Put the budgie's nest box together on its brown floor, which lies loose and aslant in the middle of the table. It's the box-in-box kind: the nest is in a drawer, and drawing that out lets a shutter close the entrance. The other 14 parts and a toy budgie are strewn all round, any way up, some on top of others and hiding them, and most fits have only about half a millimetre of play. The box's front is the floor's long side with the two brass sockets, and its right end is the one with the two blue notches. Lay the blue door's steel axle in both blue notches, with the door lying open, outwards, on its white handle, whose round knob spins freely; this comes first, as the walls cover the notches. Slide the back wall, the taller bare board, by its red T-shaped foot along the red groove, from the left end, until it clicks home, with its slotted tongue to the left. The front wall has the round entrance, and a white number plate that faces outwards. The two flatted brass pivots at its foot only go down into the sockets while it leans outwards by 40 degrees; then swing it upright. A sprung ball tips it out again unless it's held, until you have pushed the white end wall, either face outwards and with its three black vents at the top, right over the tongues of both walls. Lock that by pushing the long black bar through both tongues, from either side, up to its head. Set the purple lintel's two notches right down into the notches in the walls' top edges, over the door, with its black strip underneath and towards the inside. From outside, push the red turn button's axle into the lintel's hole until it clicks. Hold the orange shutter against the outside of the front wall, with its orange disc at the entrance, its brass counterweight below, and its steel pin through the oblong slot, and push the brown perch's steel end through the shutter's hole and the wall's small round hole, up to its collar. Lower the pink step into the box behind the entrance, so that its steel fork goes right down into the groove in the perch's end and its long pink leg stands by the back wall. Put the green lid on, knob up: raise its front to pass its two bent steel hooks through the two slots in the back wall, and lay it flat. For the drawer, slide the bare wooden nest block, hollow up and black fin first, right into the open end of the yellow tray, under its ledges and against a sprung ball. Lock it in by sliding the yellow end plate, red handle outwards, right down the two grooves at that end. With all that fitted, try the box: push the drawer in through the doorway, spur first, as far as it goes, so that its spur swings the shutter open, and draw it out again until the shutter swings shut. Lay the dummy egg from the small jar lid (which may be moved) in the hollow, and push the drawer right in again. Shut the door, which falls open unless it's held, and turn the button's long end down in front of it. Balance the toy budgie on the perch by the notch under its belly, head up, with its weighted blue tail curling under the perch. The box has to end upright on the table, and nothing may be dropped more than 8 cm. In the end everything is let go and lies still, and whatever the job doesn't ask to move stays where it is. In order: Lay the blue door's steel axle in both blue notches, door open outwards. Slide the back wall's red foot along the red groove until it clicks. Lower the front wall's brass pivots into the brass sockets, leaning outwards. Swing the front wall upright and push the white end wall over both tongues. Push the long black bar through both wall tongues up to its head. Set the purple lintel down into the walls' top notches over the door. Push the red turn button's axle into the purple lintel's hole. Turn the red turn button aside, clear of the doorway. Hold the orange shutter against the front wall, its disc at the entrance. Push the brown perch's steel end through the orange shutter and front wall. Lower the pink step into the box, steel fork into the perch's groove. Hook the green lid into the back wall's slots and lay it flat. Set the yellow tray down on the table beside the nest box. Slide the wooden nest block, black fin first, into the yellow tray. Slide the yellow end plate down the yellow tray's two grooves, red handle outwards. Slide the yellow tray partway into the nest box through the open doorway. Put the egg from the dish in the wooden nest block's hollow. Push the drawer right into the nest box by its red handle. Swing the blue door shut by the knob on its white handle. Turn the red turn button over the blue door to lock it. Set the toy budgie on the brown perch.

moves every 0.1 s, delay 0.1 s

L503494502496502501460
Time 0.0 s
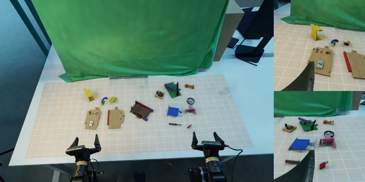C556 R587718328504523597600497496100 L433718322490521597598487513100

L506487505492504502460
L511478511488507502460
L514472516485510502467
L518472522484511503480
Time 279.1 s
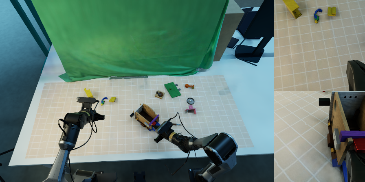C556 R523741345437548561568497573000 L444697345505583555600500491000

R508498493
R508499493498501501500
R508498493
R508498494
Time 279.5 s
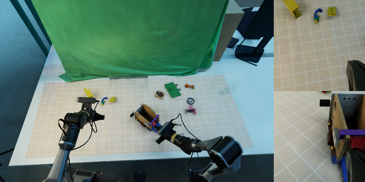C556 R525739343436547561568497573000 L444697345505583555600500491000

R506500495
R506504497499500499500
R507506498
R506506499
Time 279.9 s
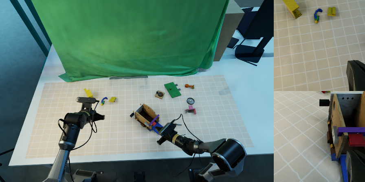C556 R526739342437548561568497573000 L444697345505583555600500491000

R503504499
R501502500
R501502500
R501502500
R501503500
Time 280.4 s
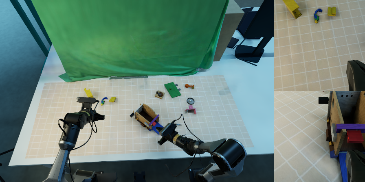C556 R527739342437548561568497573000 L444697345505583555600500491000

R501502500
R501502499
hold
hold
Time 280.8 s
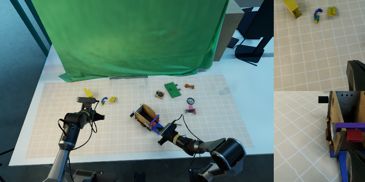C556 R528740342437548561568497573000 L444697345505583555600500491000

hold
hold
R496503504
R492506507
R490507509
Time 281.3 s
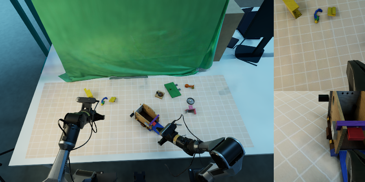C556 R528740342437549560568497573000 L444697345505583555600500491000

R489504511
R491501509
R491500508
R491500508
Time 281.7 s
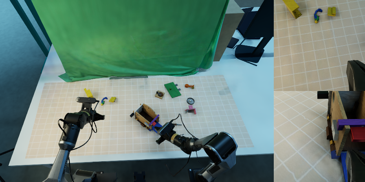C556 R525744344437550560569499573000 L444697345505583555600500491000

R492499507
R493496505
R494494503
R494491502502500500500
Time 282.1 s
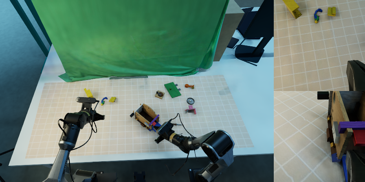C556 R524744345437549560569499573000 L444697345505583555600500491000

R495489501
R496490501
R497493501
R497495501
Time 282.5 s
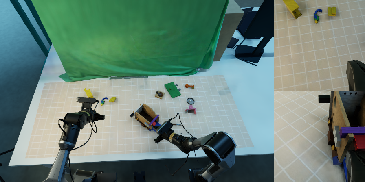C556 R523743345437549561569499572000 L444697345505583555600500491000

R497495502
R497495502
R498496502
R498497501
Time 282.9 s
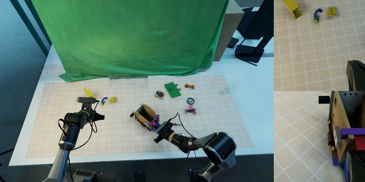C556 R523742345437549561569498572000 L444697345505583555600500491000

R499498501
hold
hold
hold
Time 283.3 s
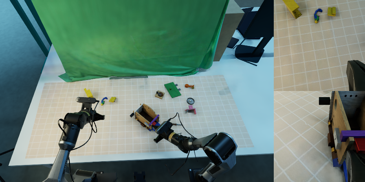C556 R523742346437548561569497573000 L444697345505583555600500491000

hold
hold
R506496494
R512492489
R515490485
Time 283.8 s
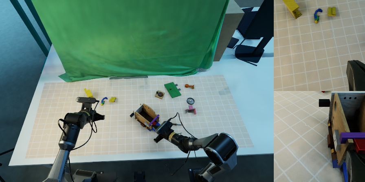C556 R523740345437547562569497573000 L444697345505583555600500491000

R516492484
R514492487498501499500
R513493490499501498500
R516490497500502495500
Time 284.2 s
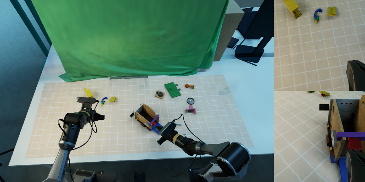C556 R527735342437546562568496573000 L444697345505583555600500491000

R519487503502502492500
R520485515504503487500
R520483527505503484500
R516487527505503485500
